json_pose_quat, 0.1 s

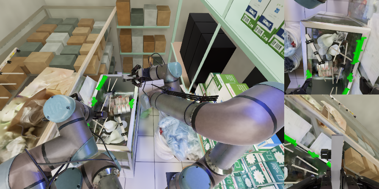R 535 30 316, 36 79 -50, 77 5 64, 19. L 261 191 311, 47 1 -88, -2 100 0, 88. Camera -110 -31 894, 66 -2 -75, -2 -100 1
{"right": {"position": [0.535, 0.030, 0.316], "rotation": [0.077, -0.480, -0.721, -0.495], "gripper": 0.019}, "left": {"position": [0.261, 0.191, 0.311], "rotation": [0.243, -0.011, 0.970, 0.004], "gripper": 0.088}}

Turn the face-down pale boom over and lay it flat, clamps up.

{"right": {"position": [0.441, -0.001, 0.365], "rotation": [0.173, -0.480, -0.655, -0.558], "gripper": 0.000}}
